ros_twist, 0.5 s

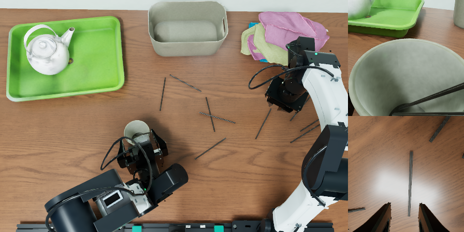R 361 -293 91, 0 0 -100, -51 -86 0, 23. L 265 117 59, 92 31 -24, 32 -95 1, 89. Camera 44 39 904, 33 -3 -94, -1 -100 3

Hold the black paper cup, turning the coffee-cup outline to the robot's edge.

right_twist: {linear: {x: 0.000, y: 0.000, z: 0.000}, angular: {x: 0.00, y: 0.00, z: 0.00}}
right_gripper: {position: 0.023}
left_twist: {linear: {x: 0.001, y: 0.000, z: 0.000}, angular: {x: 0.01, y: -0.01, z: 0.00}}
left_gripper: {position: 0.078}
